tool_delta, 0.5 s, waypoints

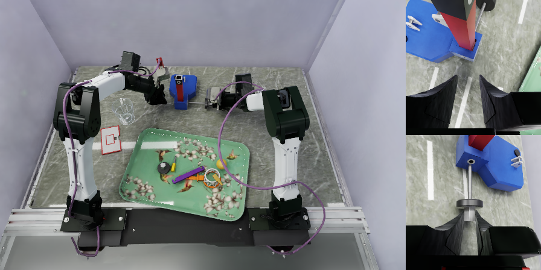R 46 839 681, -85 43 29, 5 -49 87, 18. L -149 796 673, 77 59 24, 30 0 -95, 37. Camera 878, 1 85 53, 100 -1 0

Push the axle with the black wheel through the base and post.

R503503503499500500486 L500499500499500500501
